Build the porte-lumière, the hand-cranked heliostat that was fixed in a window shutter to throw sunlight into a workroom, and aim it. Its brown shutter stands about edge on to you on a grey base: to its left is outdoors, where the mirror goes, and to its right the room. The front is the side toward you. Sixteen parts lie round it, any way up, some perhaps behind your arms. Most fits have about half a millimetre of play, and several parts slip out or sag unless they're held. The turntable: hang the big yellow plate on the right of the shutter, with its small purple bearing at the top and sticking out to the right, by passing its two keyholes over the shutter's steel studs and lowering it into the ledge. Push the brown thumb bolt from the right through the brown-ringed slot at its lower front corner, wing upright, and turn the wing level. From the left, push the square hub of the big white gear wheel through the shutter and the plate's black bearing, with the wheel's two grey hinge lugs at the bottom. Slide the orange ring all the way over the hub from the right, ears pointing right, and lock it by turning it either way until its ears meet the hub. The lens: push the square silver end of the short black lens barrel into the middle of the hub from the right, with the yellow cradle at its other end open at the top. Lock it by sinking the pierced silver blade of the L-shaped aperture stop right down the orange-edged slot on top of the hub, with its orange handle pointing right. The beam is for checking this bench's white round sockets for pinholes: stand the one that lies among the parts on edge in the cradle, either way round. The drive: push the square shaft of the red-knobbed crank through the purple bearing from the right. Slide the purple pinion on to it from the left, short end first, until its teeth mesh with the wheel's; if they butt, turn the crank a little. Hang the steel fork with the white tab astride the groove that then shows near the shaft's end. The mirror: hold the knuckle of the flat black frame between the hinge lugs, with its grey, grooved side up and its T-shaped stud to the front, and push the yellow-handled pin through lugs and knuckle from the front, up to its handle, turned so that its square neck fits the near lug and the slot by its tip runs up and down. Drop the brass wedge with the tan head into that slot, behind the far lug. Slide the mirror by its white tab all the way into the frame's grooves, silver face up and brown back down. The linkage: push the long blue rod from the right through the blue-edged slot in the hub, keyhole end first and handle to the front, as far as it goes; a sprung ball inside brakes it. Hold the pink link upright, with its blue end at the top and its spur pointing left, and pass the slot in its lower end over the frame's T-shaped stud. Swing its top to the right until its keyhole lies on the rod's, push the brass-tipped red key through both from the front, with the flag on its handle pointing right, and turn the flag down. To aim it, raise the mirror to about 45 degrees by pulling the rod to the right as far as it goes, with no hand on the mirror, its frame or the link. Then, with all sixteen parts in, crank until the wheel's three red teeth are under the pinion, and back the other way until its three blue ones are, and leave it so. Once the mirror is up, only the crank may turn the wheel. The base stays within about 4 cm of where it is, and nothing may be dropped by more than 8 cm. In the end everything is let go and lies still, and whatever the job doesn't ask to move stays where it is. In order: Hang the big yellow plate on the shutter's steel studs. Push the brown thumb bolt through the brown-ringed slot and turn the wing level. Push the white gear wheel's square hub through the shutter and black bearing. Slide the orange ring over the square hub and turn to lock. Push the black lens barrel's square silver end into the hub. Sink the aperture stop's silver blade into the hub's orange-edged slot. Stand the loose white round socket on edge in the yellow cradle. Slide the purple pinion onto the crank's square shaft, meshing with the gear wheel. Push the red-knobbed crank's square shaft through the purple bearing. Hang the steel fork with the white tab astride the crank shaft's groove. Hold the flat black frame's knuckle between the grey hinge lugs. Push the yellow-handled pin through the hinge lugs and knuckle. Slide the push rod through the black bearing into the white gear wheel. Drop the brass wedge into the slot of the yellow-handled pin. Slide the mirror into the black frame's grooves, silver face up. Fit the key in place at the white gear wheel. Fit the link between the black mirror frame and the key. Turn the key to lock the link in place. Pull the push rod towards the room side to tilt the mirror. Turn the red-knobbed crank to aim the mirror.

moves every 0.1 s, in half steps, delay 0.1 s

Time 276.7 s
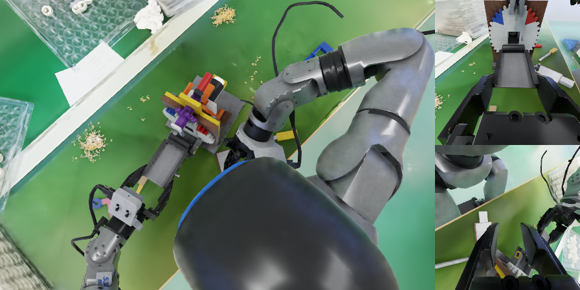C579 R510657268470571437413452488032e565606306 L473666272550527582585499448058e458626200

R526514511466530475500
R527514512464532476500
R528514517466534478500
R527516518467534479500
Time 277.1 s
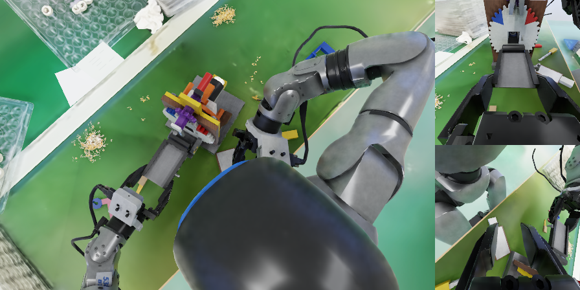C579 R514659270467563429407465512032e567606305 L473666272550527582585499448058e458626200

R528518522469536480500
R529518525470538482500
R530520529472540483500
R533522532473540485500
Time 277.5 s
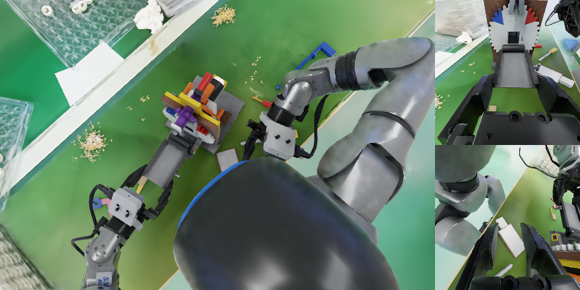C579 R519662273459554426409479536032e569607303 L473666272550527582585499448058e458626200

R536526535477542486500
R539528535479544487500
R543530539483546489500
R546530542484546490500
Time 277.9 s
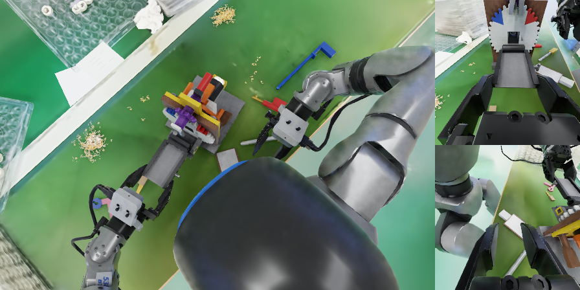C579 R524666279445547431420491559032e572609301 L473666272550527582585499448058e458626200

R550532543489546489500
R554534542491546489500
R560534542494548489500
R563534542497548489500
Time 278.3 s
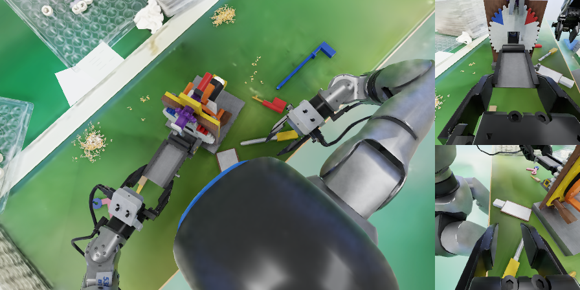C579 R531671286429545446439499579032e575613297 L473666272550527582585499448058e458626200

R565532539500546489500
R563528533500540489500
R551522525501530490500
R547520521501526490500e518512470
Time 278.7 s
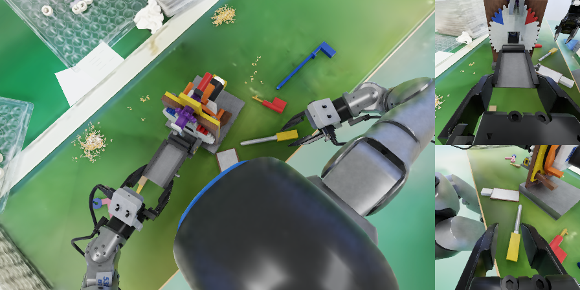C579 R539675292419547465462501592032e578617292 L473666272550527582585499448058e458626200

R544518512501522490500e518510470
R540516517503522491500
R531512520504516493500
R533512512503514491500
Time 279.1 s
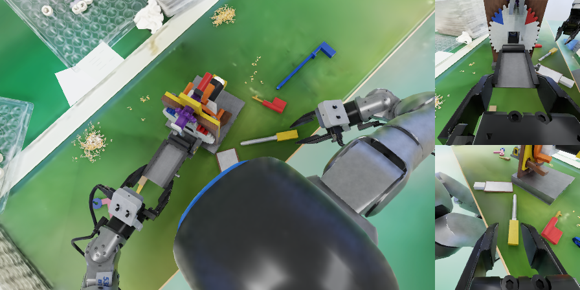C579 R543678294416548476473502596032e580619288 L473666272550527582585499448058e458626200

R531510508503512491500
R524514504500510492500
R516518501501510493500
R514520500500510492500
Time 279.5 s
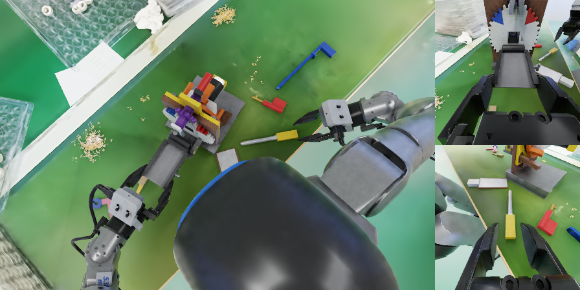C579 R545679295415549482480501598032e580621286 L473666272550527582585499448058e458626200

R516516498500506492500
R518512493497500492500
R520510491497498492500
R518508493499500493500
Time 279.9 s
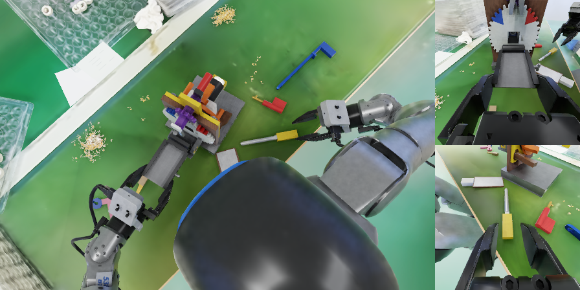C579 R545680296414549485483500599032e580622285 L473666272550527582585499448058e458626200

R518508496499500493500
R518506496499500493500
R516506496499500493500
R510504496
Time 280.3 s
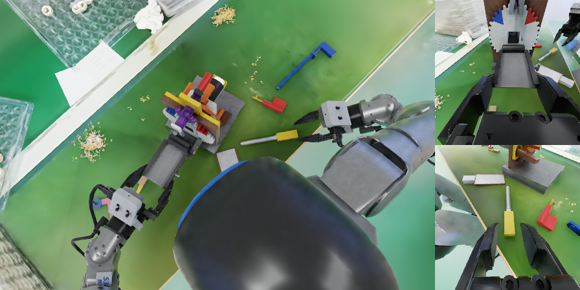C579 R546681296415551485483501599032e580622285 L473666272550527582585499448058e458626200

R507502496
R503502494
R503502494
R501500496
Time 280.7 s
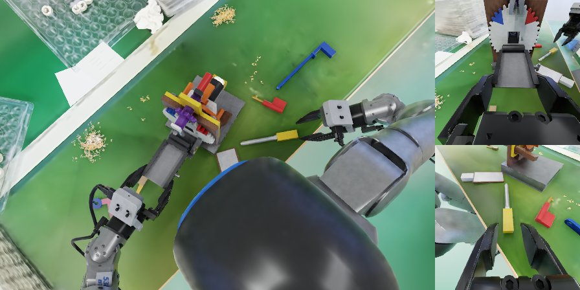C579 R547681296416552486484501599032e580621285 L473666272550527582585499448058e458626200

hold
hold
hold
hold
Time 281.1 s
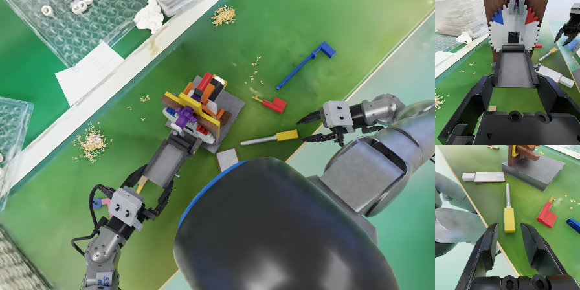C579 R547681296416552485483501599032e580622285 L473666272550527582585499448058e458626200

R494510500500498503500
R492520500
R489524506
R489522511504500501500
R483518511
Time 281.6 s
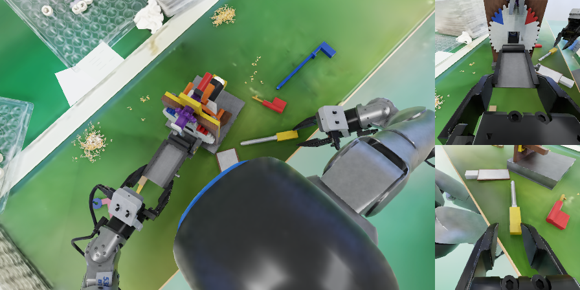C579 R545684293416551481480504598032e578626284 L473666272550527582585499448058e458626200

R482516510
R486518506
R487518502
R493518499497504494500
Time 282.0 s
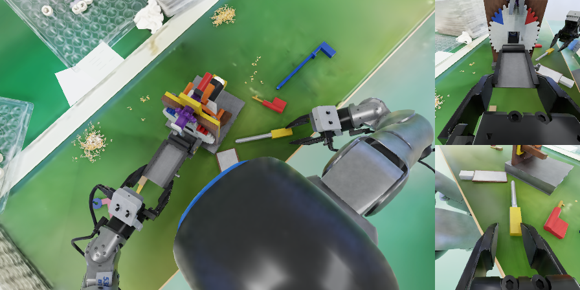C579 R542685295414549483479498598032e576629283 L473666272550527582585499448058e458626200

R494518497494504494500
R499518496494504494500
R500518494493504493500
R503518494493504493469
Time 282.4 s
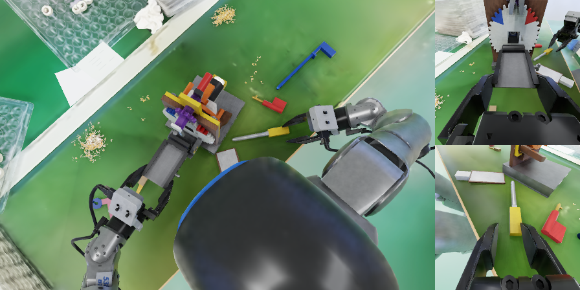C579 R540685296414548484480496598032e575629284 L473666272550527582585499448058e458626200

R504518493491502494469
R507518484490500493484
R510518493490504490500
R510518493490504490500
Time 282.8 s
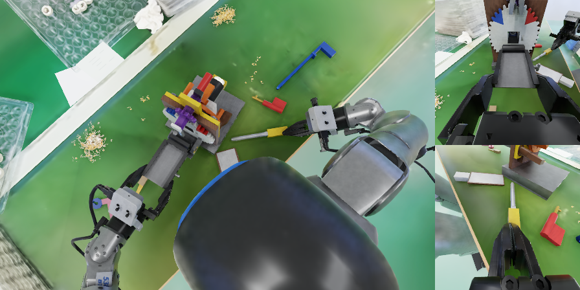C579 R539685296413547484480495598000e574630284 L473666272550527582585499448058e458626200

R510518490490504490500
R510518493491504492500
R510518490491504492500
R510506493493504490500
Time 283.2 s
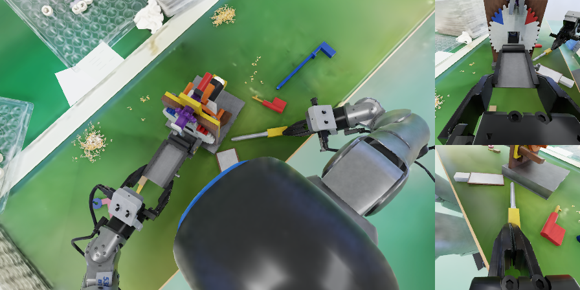C579 R539685296413547484480495598000e575629284 L473666272550527582585499448058e458626200

R510496493491504492500
R507474487491502492500
R501454490494500497500
R493462487e524452510
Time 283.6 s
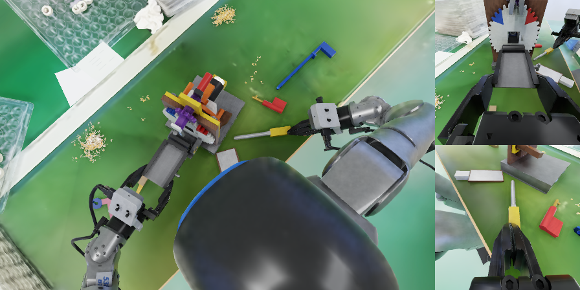C579 R542683296416553485482499598000e578623286 L473666272550527582585499448058e458626200

R487484487496500504500e511486494
R487496502
R487494510
R492496509
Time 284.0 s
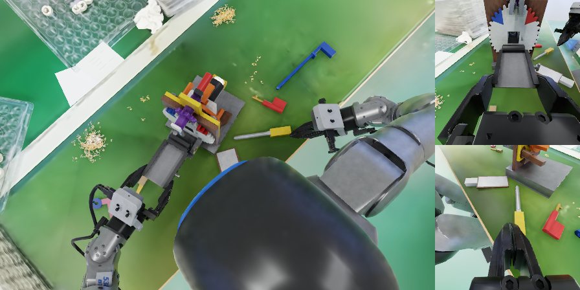C579 R542680294417553483481503598000e581618287 L473666272550527582585499448058e458626200

R493496507
R496498507
R497498503
hold
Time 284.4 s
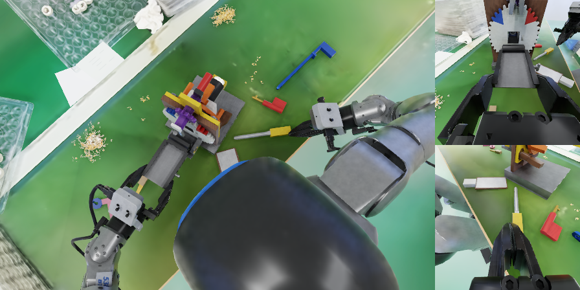C579 R542680294416552483481502598000e581618287 L473666272550527582585499448058e458626200

hold
hold
R509502508499502501531
R516504515500504503531
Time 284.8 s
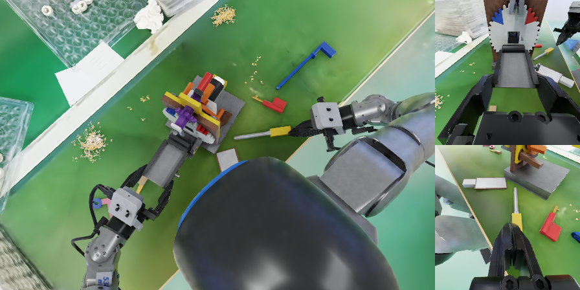C579 R542680294416552483481502598005e581618287 L473666272550527582585499448058e458626200

R520504525501508501521
R517500525504506501500
R514500522503506500500
R510500518501506501500
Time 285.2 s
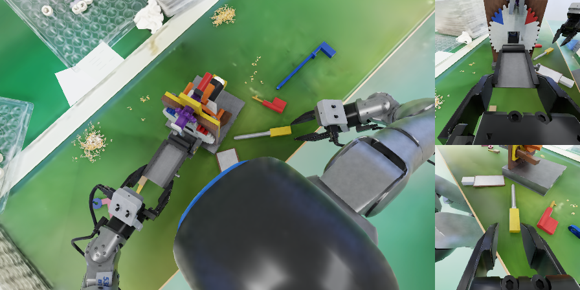C579 R544681296415551484482502598031e580621286 L473666272550527582585499448058e458626200

R503504511
R496510510
R493510507
R497508506
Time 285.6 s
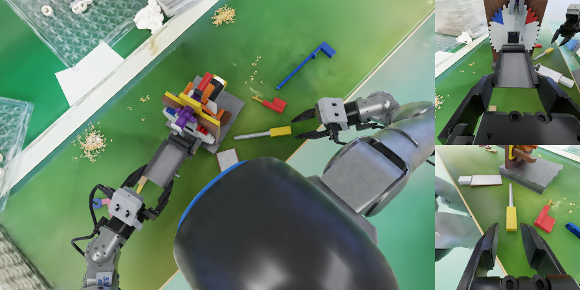C579 R544681298415550485484502599031e579623285 L473666272550527582585499448058e458626200

R501504504
R501502501
hold
hold
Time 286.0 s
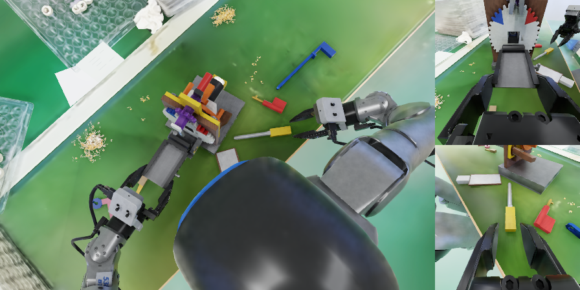C579 R544682298415550485484501599031e579624285 L473666272550527582585499448058e458626200

hold
hold
R494510500
R489516500501502499500
R486522497
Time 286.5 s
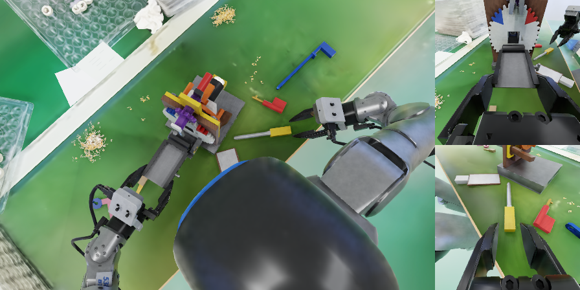C579 R543683299414550487485501599031e578624285 L473666272550527582585499448058e458626200

R486524494501500496500
R486524492
R486520492
R487516490
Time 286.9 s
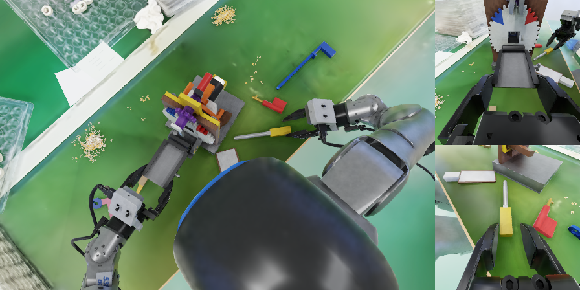C579 R540686299415551489487499599031e577626285 L473666272550527582585499448058e458626200

R489514492
R491512492
R494510494
R497506494
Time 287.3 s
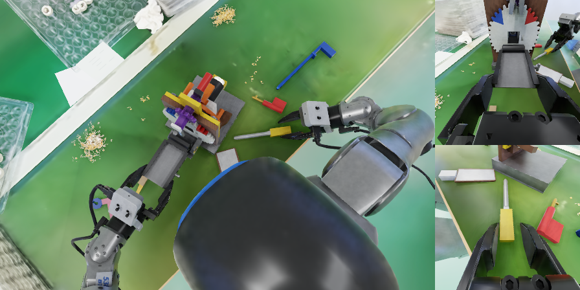C579 R538688299415551489487499599031e575628285 L473666272550527582585499448058e458626200

R500504494
R500502494499498499470
R500502494499498499470
R500502494497498500484
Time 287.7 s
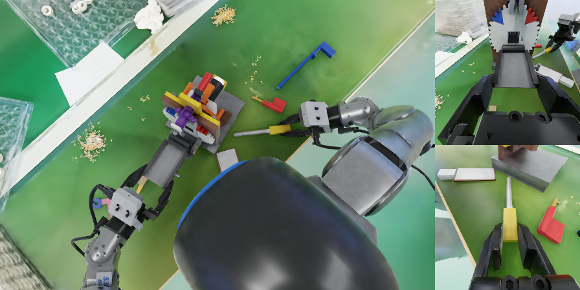C579 R538688299415552489487499599018e575628285 L473666272550527582585499448058e458626200

R500502494497498500484
R500500497499500501484
R499502501
R500500503
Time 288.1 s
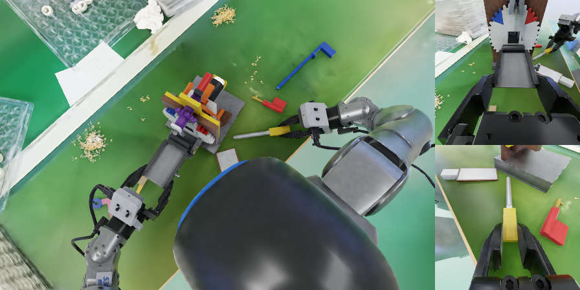C579 R537688298415551487485500599018e575628285 L473666272550527582585499448058e458626200

R500490503
R501478501
R497456497
R494442489
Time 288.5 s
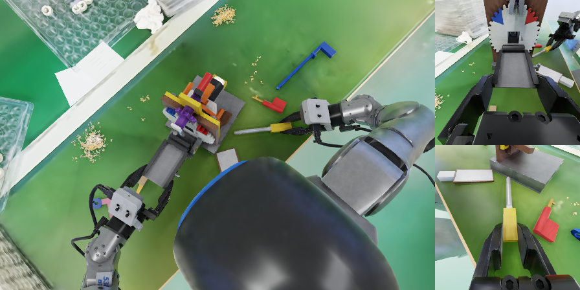C579 R538686300415552490488499599018e577625287 L473666272550527582585499448058e458626200

R491458486
R489480486
R493496490
R497498494
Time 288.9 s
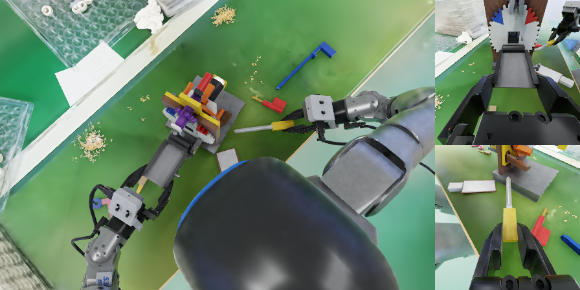C579 R538680299415552489487500599018e580617289 L473666272550527582585499448058e458626200

R497498494
R499498496
R499498496
R497498497
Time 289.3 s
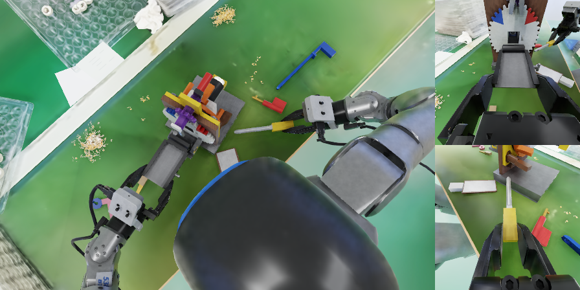C579 R538680299415552489487500599018e580617289 L473666272550527582585499448058e458626200

hold
hold
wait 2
R505498472486504500490
R511498440470510499490
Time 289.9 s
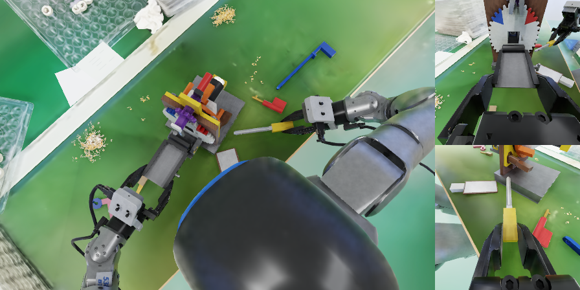C579 R538680298415551488486501599018e580617289 L473666272550527582585499448058e458626200

R509498450475510500490
R502498458473514499490
R501496450469516500490
R498494439458518500490
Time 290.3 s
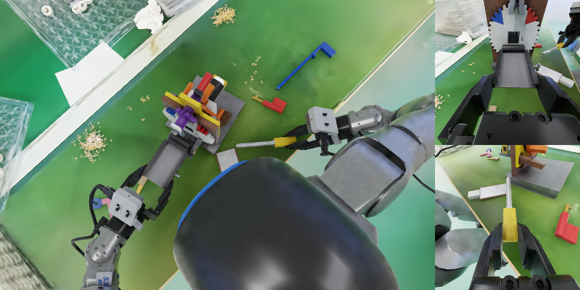C579 R539679288414549485492517598018e582616287 L473666272550527582585499448058e458626200

R497492443458518500490
R490492448456520502490
R488492449456520502490
R484492453455520503490
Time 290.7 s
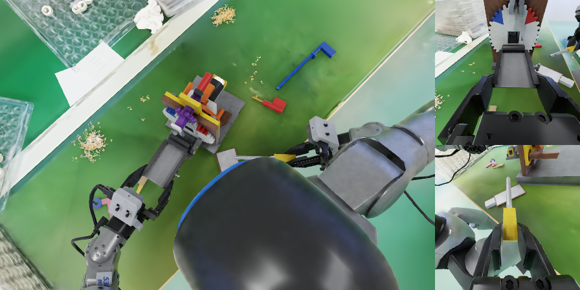C579 R537677279412544483502540592018e583615285 L473666272550527582585499448058e458626200

R483492455453518502490
R481492459452518503490
R481490462452516503490
R478490465453516505490
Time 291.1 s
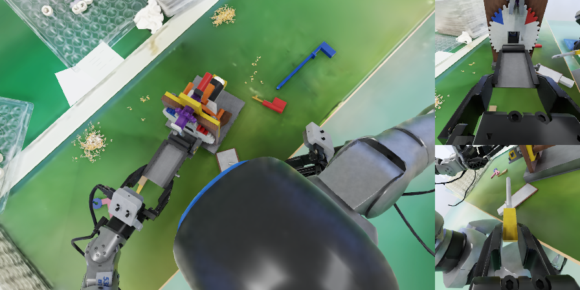C579 R534675272409536482509562578018e584616284 L473666272550527582585499448058e458626200

R476492468453516505490
R474492472453516508490
R474490475452516509490
R473490479453516510490
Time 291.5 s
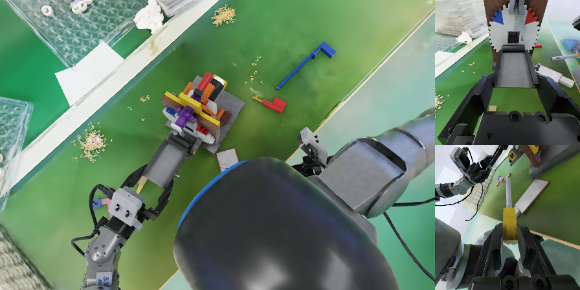C579 R529674268406528483513580559018e583619283 L473666272550527582585499448058e458626200

R472490480453516510490
R470492488453516513490e498520479
R470490490455516515490e500520475
R469492503458518515490
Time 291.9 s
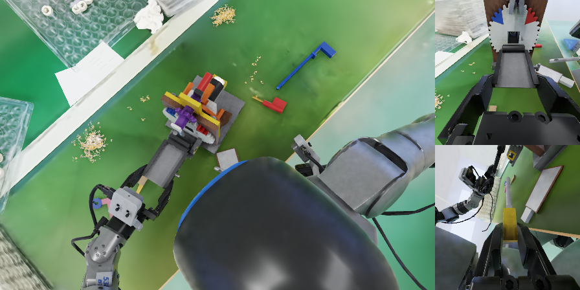C579 R524673264403517485511594533018e582622280 L473666272550527582585499448058e458626200

R469494512461520515490
R472496512462520516490
R476498513469518514490
R482500513475514512490e498518470
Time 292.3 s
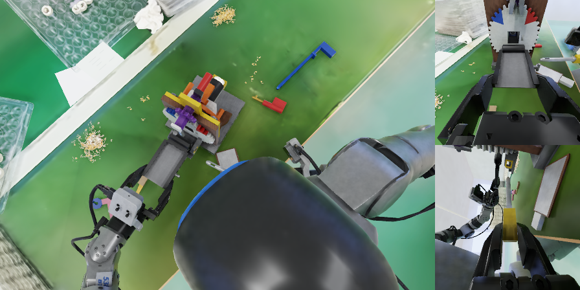C579 R519672265400506494505599510018e581626277 L473666272550527582585499448058e458626200

R489498509485510507490e504508467
R490498510493506504490
R487496510497500503490
R483498509494500503490
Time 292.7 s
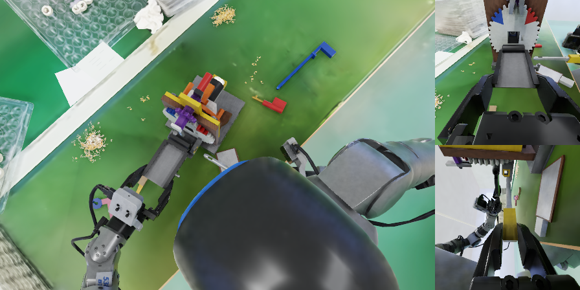C579 R517672267400502500502600501018e581628273 L473666272550527582585499448058e458626200

R483496509494502503490e498508482
R489496506496504504490e501506479
R496496504
R497498503
